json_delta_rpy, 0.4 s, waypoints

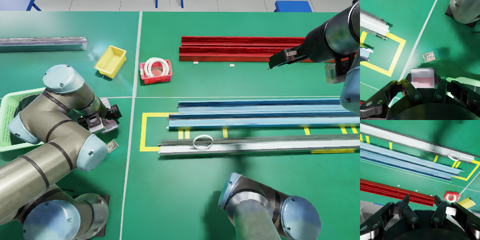R 411 -306 356, 41 6 -91, -25 97 -5, 77. L 329 273 85, 0 0 -100, -41 91 0, 72. Camera 72 0 755, 38 -2 -93, -2 -100 2

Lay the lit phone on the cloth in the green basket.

{"right": {"position": {"x": 43.7, "y": 100.7, "z": -59.4}, "rotation": {"roll": -4.4, "pitch": 5.6, "yaw": 22.2}, "grip": 0.74}, "left": {"position": {"x": 1.6, "y": 65.4, "z": 36.2}, "rotation": {"roll": 0.0, "pitch": -0.1, "yaw": 1.2}, "grip": 0.37}}
